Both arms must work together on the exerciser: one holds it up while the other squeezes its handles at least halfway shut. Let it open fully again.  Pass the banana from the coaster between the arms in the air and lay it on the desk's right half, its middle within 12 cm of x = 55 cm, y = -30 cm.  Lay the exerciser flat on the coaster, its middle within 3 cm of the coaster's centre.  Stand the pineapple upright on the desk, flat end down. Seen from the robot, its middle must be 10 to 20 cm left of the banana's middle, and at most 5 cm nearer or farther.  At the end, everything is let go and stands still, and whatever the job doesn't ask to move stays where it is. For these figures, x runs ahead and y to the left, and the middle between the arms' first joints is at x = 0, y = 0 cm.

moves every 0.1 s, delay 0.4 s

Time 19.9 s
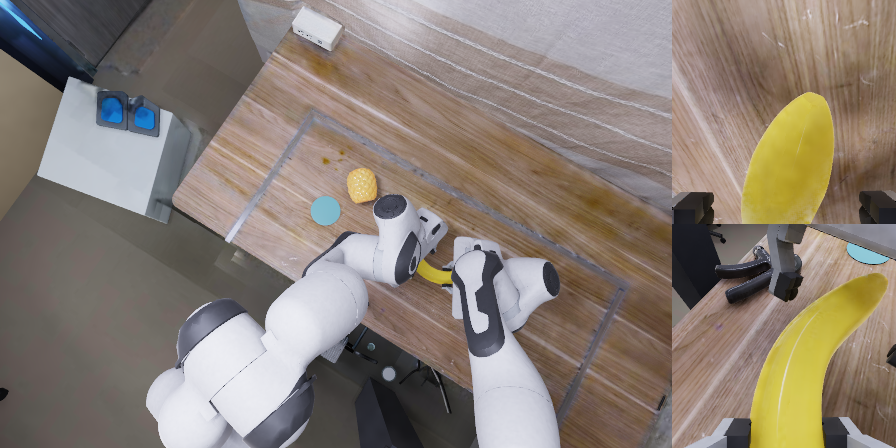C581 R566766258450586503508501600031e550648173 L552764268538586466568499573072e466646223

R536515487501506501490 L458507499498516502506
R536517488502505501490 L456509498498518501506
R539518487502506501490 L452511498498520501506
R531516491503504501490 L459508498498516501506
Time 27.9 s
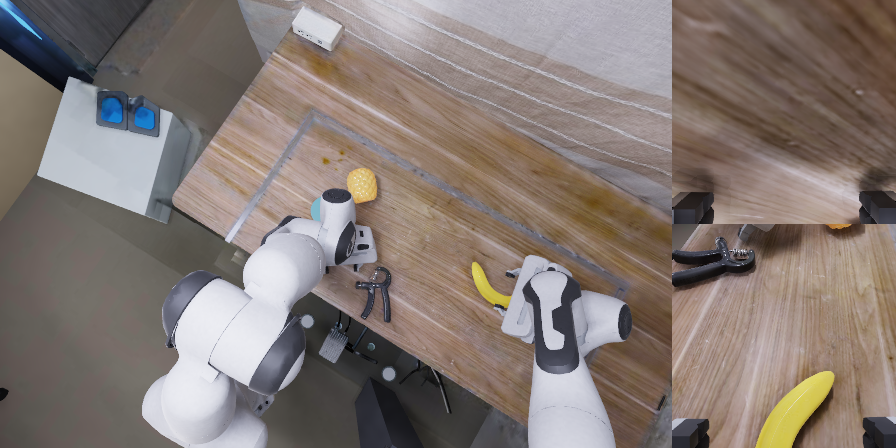C581 R602765250455587520539499592076e562648169 L500793264504582444600501508072e460652237

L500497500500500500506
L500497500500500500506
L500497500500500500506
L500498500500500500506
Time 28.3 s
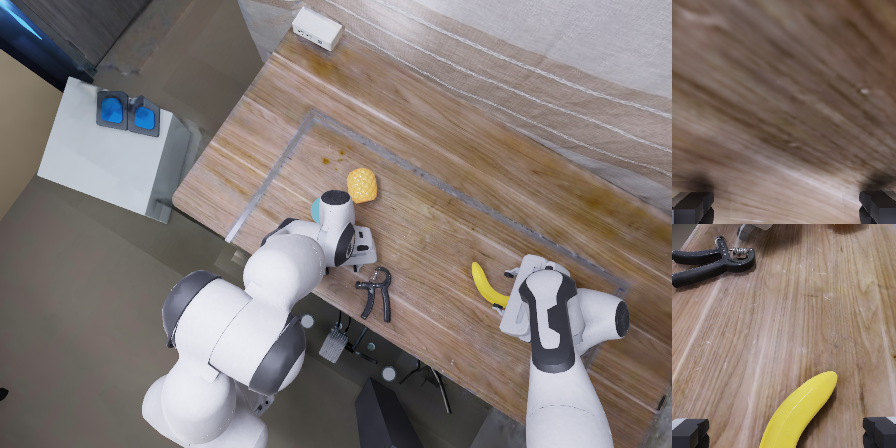C581 R601765251456588518539501592076e561648169 L500794264504583444600500508072e461652237

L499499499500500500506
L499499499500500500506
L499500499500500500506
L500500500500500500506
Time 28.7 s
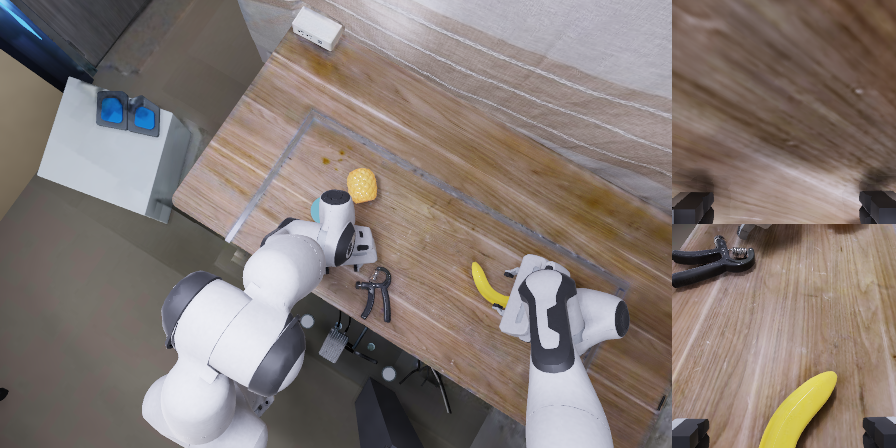C581 R601765251456588518539501592076e561648169 L500793264505583444600500508072e460652236

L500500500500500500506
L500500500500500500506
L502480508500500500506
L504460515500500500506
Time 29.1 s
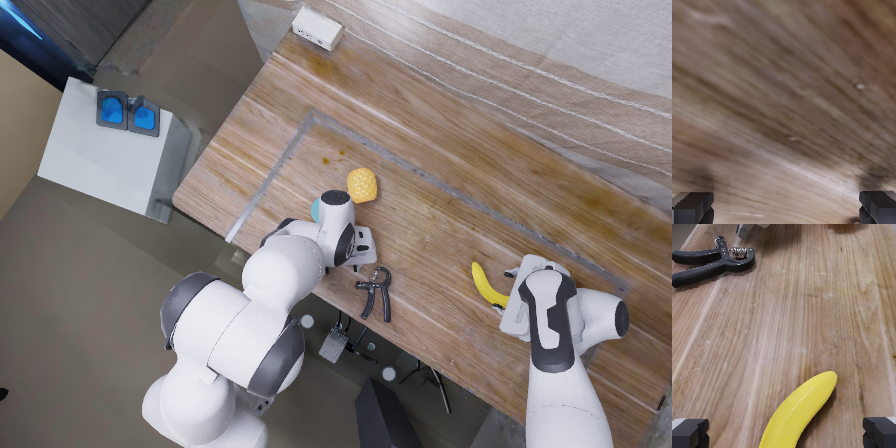C581 R601765251456588518539501592076e561648169 L500793264505583445600500508072e460651236

L517455517499506500506
L528457517499512501506
L528471514499513502506
L535483511499516503506
L536491509499517504506
L536494510499517505506
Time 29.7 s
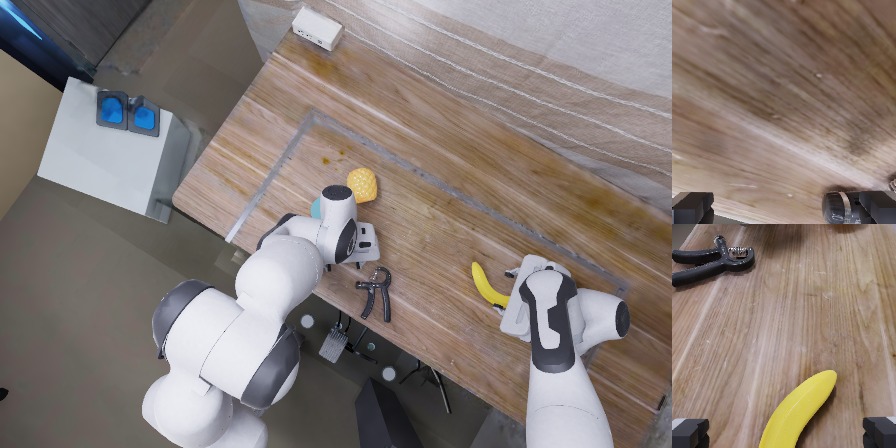C581 R601765250456588518539501592076e561648169 L503785266505583445600498506072e459649233

L527499511499512505506
L523502512499510505506
L518504512498508505506
L516503512498508505506
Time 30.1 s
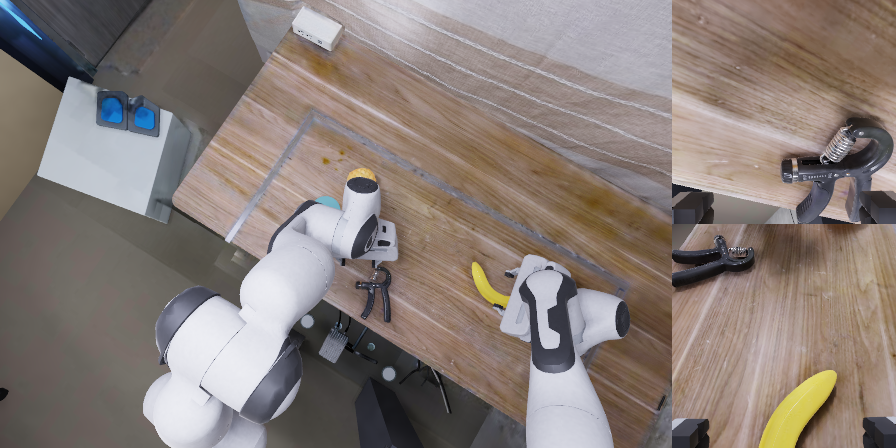C581 R601765250456588518539501592076e561648169 L513776267499584445599496491072e461648230

L515503512499508505506
L513503512499507505505
L511503511499506505505
L510503511499506505506
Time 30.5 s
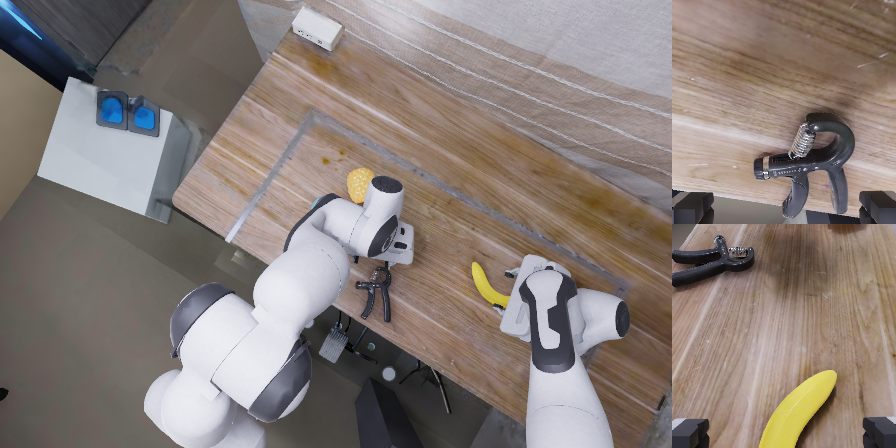C581 R601765250456588518539501592076e561648169 L521774268493584446598496481072e464650231

L509504511499505505506
L509504511499505505505
L507504510500505505505
L504505510500504505506
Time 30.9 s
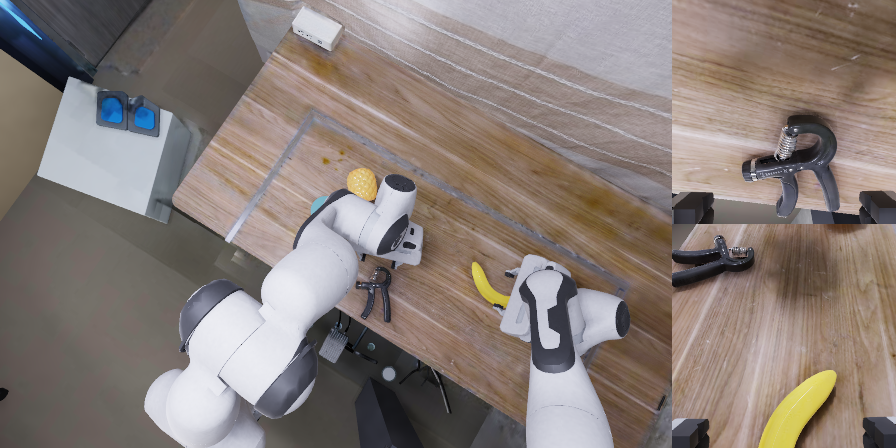C581 R601765250456588518539501592076e561648169 L525774268490584446597496475072e466651232

L501505509500503505506
L499505509499502505505
L498505509499501505505
L498505509499501505505
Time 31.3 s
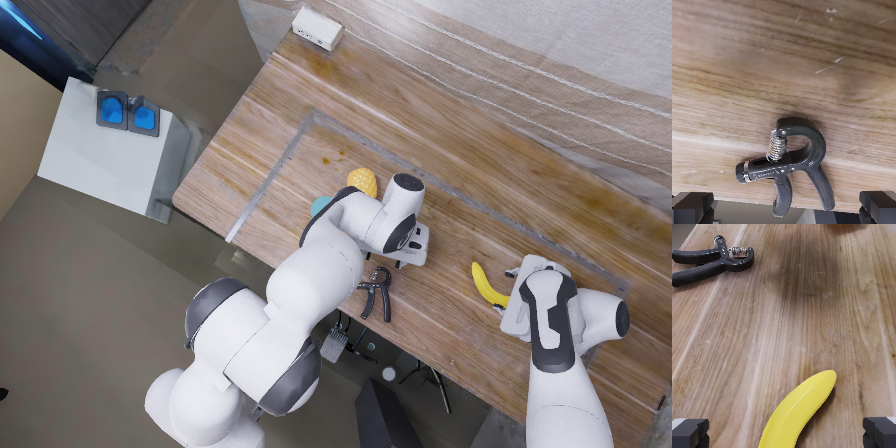C581 R601764251456588518539501592076e561648169 L528773269488584447596496472072e467653232

L499505509500500504505
L500504508500500503505
L500502505500500501505
L500500503500499501505
